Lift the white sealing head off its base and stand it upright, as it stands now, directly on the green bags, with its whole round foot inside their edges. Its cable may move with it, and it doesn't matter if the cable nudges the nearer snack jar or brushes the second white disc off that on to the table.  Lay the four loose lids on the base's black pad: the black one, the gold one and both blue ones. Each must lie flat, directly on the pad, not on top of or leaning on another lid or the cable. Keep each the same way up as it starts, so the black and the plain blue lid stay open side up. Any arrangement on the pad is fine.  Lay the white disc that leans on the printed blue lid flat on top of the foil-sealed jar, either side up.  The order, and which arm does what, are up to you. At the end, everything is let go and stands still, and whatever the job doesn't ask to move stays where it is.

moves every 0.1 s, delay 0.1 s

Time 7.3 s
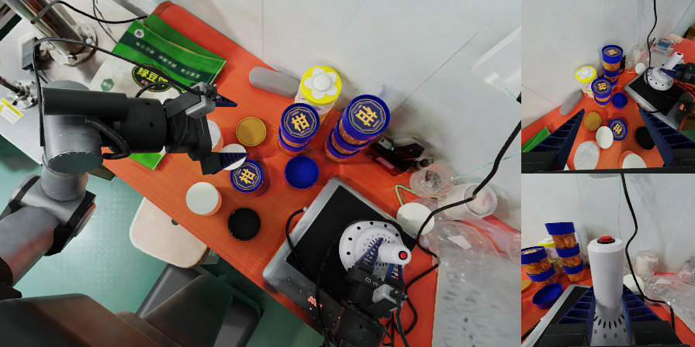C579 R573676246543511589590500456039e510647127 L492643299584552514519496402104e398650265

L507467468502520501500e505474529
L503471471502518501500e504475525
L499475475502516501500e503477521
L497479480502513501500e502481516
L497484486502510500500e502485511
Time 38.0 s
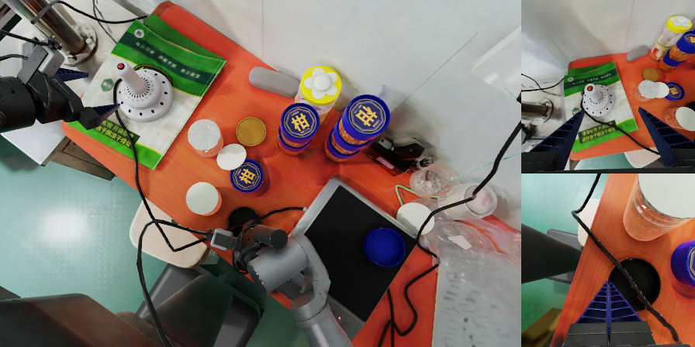C579 R484718247458590512528500596003e538647179 L414658328549569553573500431103e356642245

R504485499
R504485500
R504485500
R504485499
R503487500
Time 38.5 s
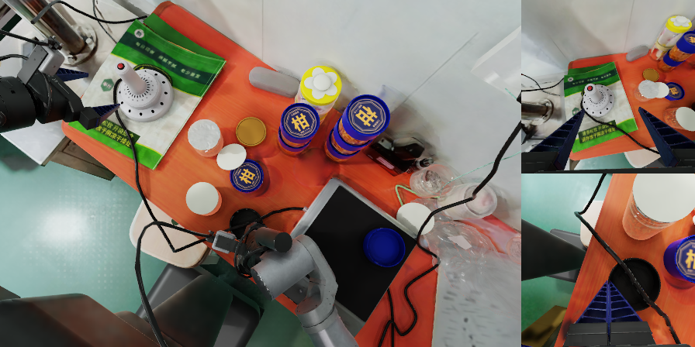C579 R486711245458590512528500596003e541645179 L414658328549569553573500431103e356642245

R504487500
R504486500
R504485500
R504485500
R505484500
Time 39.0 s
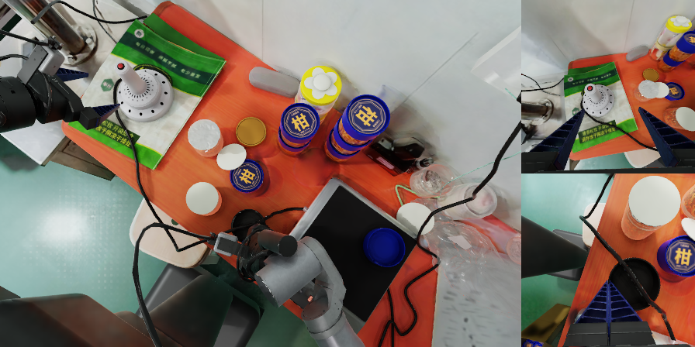C579 R488705244458590512528500596003e543642178 L414658328549569553573500431103e356642245

R505484500
R504487500
R501493501
R500497501
R500498501
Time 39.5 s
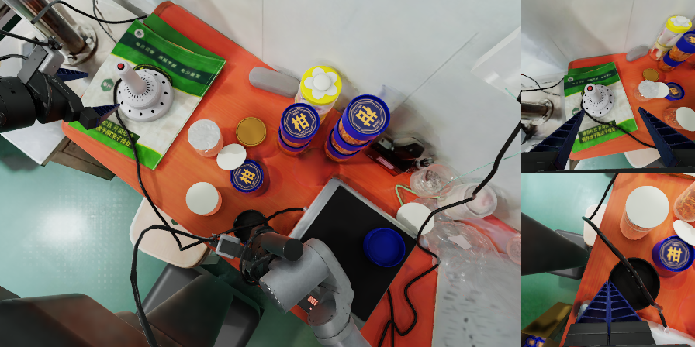C579 R490700244458590512528500596003e545641178 L414658328549569553573500431103e356642245

R500498501
R500498501
R500499501
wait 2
R502499502500501501498e500500499
R508498503500504502498e499502493
R518499503500509503498e498505484
R528500502500514504498e496507474
R539501499500517504498e495508467
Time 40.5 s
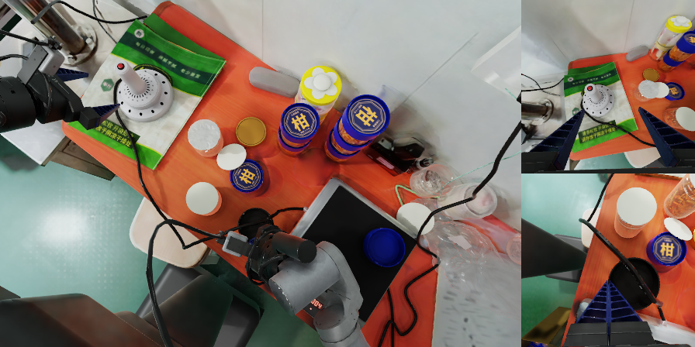C579 R494698245456588517536500593003e545642174 L414658328549569553573500431103e356642245

R549503494500519503498e493507462
R557505487500522502498e492505458
R562505479499523502498e490502456
R565506469498522500498e488499456
R566506462498521499498e487496457
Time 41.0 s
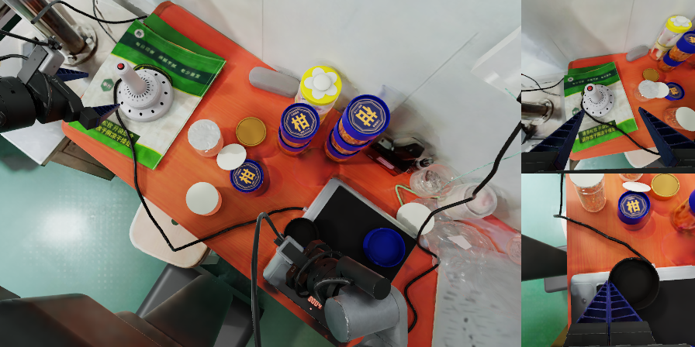C579 R521699239461586533566502575003e541644155 L414658328549569553573500431103e356642245

R561506456497520498498e487494459
R555504455497518497498e488492464
R545502458497514497498e489492471
R533501466497511497498e492493479
R519501478498507498498e495496487
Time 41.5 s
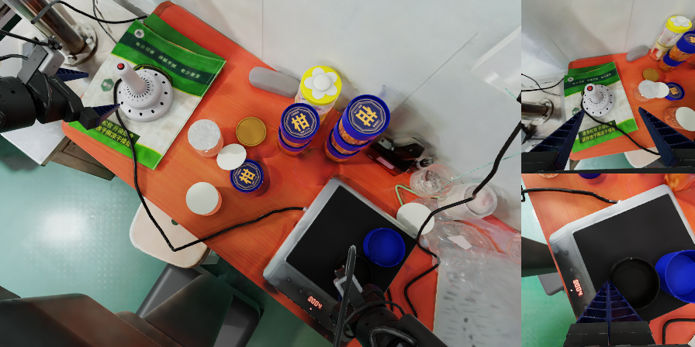C579 R549700219476589539586500552003e535641137 L414658328549569553573500431103e356642245

R507501490e498498495
R501501497
hold
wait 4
R500507500
R500512500
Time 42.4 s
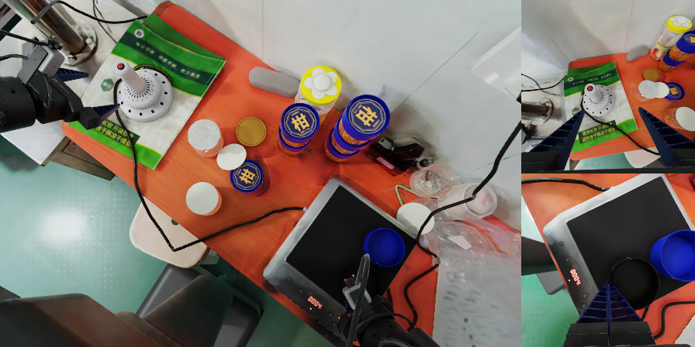C579 R553701216480590539588499548003e534640134 L414658328549569553573500431103e356642245

R499516499
R499512499e505495498
R499506499499500501517e506493497
R500502498499500501517
R500501499500500501512
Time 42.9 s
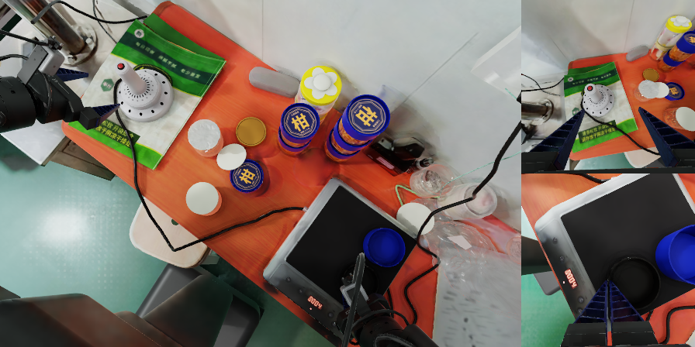C579 R553705215479590539588500548012e535639133 L414658328549569553573500431103e356642245

hold
hold
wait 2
R500494500
R500488500
R500485501
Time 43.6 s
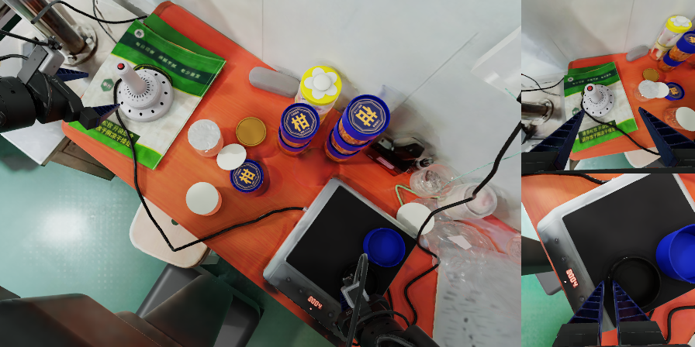C579 R553704215478590539588501548018e535639133 L414658328549569553573500431103e356642245

R500485501
R500489500e509489496
R500488501500500499540e510487496
R499487499499500499540
R499486500500499500540
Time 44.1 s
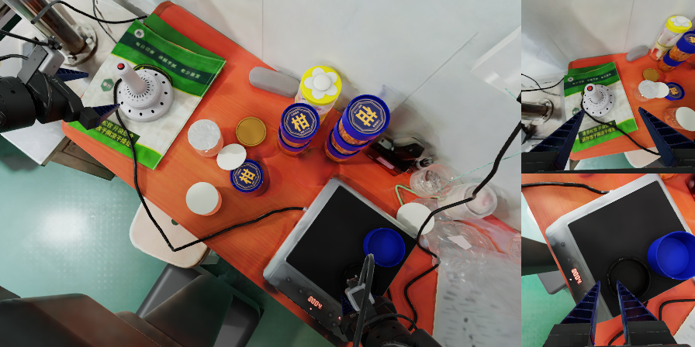C579 R553697215479590539588500548042e538635132 L414658328549569553573500431103e356642245

R500486500500499500540
R500486500500500500540
R500491501500500500524
R500497501500500499508
R500499500
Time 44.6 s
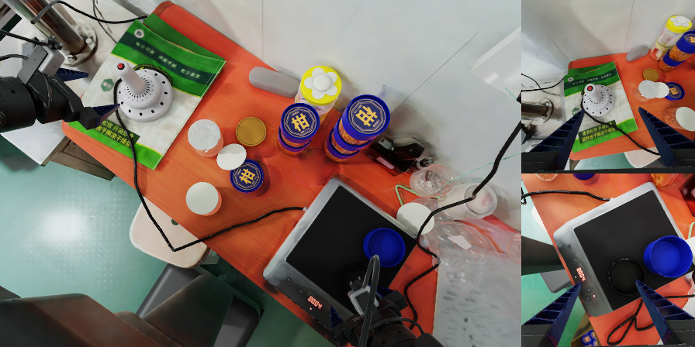C579 R553692215478590539588501548103e540632132 L414658328549569553573500431103e356642245

hold
hold
hold
R503499502500502500500e501499501
R513498506500508500500e505498504
R527495512500516500500e509497508
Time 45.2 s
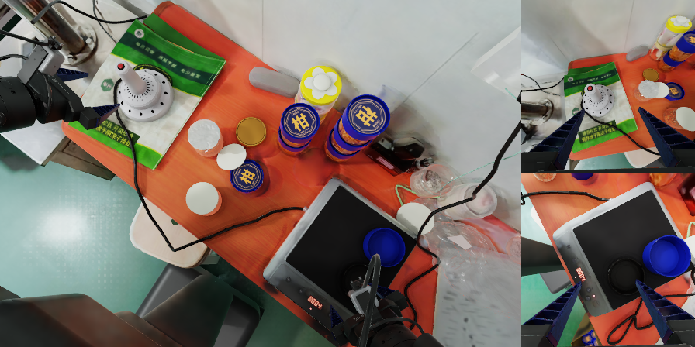C579 R554691216480590539589500545103e541632132 L414658328549569553573500431103e356642245

R537493515500523499500e512496511
R542490517501526499500e513495512
R542488517502525500500e513494512
R540488516503523500500e512494512
R532489513503519500500e509495509
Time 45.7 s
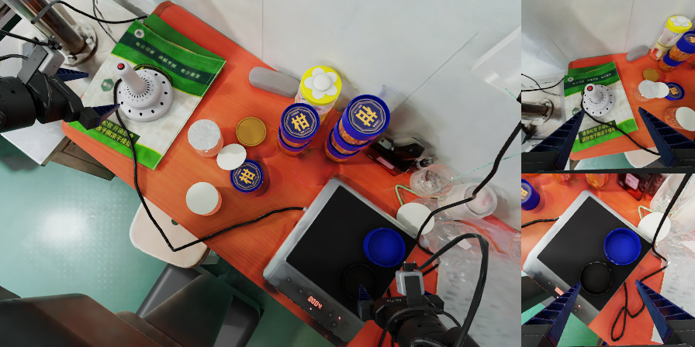C579 R573687223498589545600500503103e546630137 L414658328549569553573500431103e356642245

R520493508502511500500e506497506
R508497503501504500500e503498503
R502500501
hold
hold
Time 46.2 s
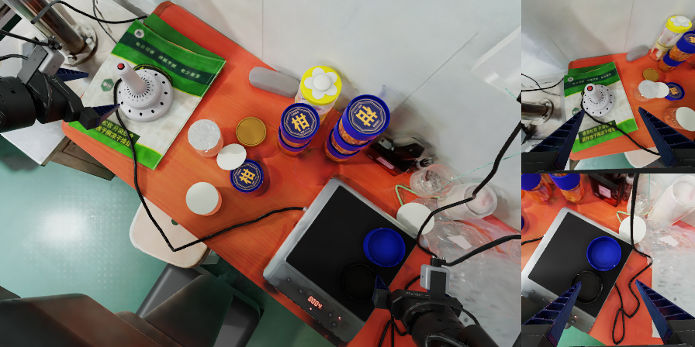C579 R580684226505588547599500489103e548628139 L414658328549569553573500431103e356642245

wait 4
L502502501499500499500e501501501
L510507503498500498500e505503504
L522514505496501496500e511506510
L534521506494502495500e518509515
L544527506492503495500e523510519
L555532504490504495500e528509523
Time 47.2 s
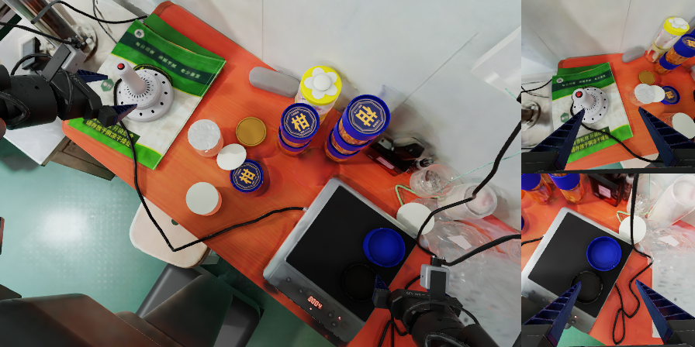C579 R580684226505588547599501489103e548628139 L424665331554570547571492431103e362644249

L563536501490505496500e532508525
L569538497491506499500e535507526
L571539492491507501500e539504527
L572538487493509504500e541501526
L567537484495510506500e541498525
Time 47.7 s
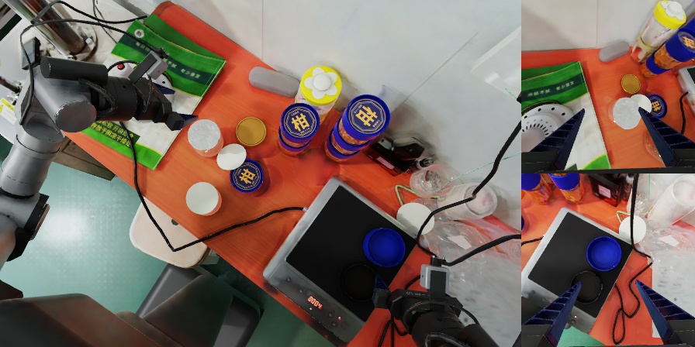C579 R580684226505588547599501489103e548628139 L457684330559575530564479426103e379648262

L562534482497510508500e541495523
L553532484500509510500e539492520
L545528486503509511500e537491518
L535524489504509511500e533490514
L527519493505508509500e528490511
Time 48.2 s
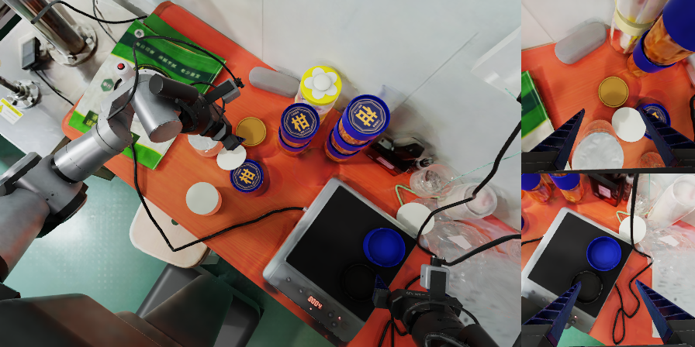C579 R580684226505588547599501489103e548628139 L484701322549585520554488417103e398645272

L519514497505505508500e522491509
L513510499504504506500e517493506
L508505500503503503500e510496503
L503502500e504498501
hold
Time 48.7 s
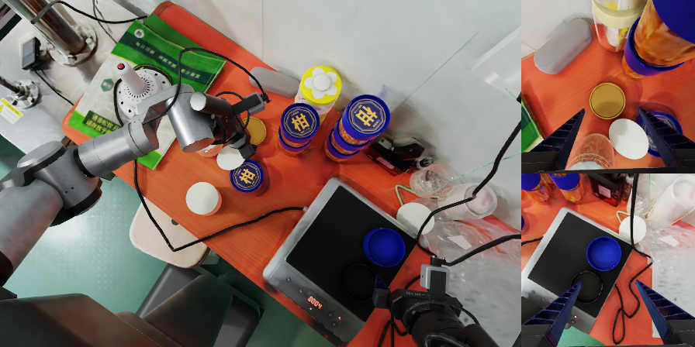C579 R580684226505588547599501489103e548628139 L491707321542588522548500412103e407641275

hold
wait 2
L501512506
L500525511
L500528508
L503524504
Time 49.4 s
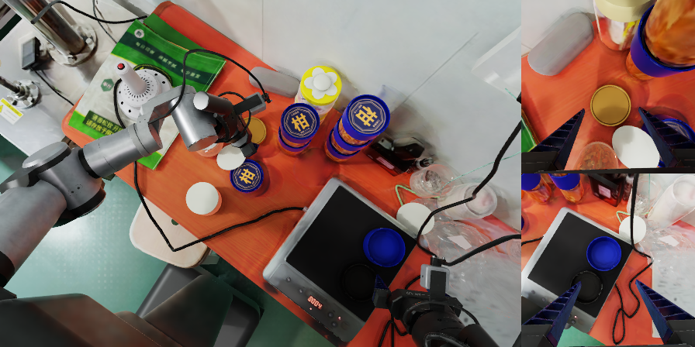C579 R580684226505588547599501489103e548628139 L492713324542588523548500412103e410642275

L505515502
L502510502
L501504501500500500460
L500502500500500501460
L500500499500500500460
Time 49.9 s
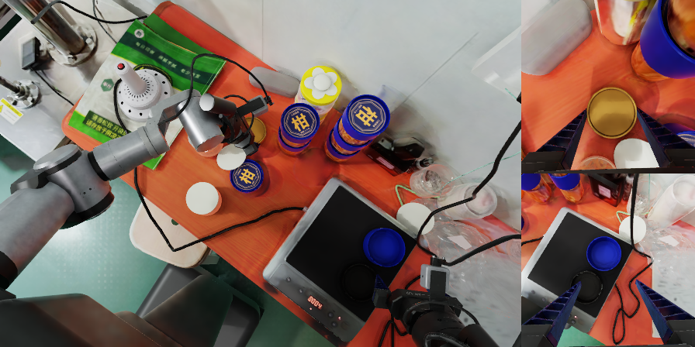C579 R580684226505588547599501489103e548628139 L493719325542588523548500412090e413642274

L500500499500500500460
L499501500500500500460
L499488500
L499476500
L501463501
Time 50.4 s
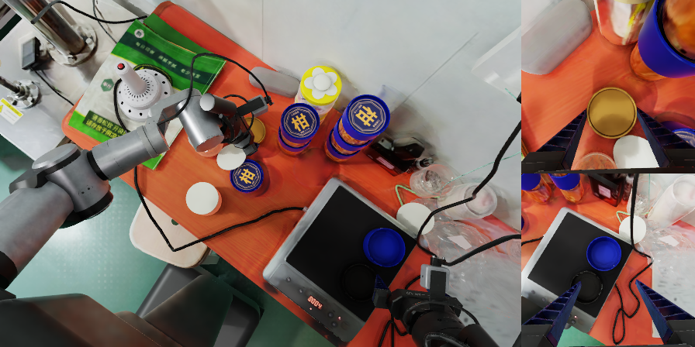C579 R580684226505588547599501489103e548628139 L493716324541588523548500412090e413641274

L502455501
L503470501
L503489501
hold
hold
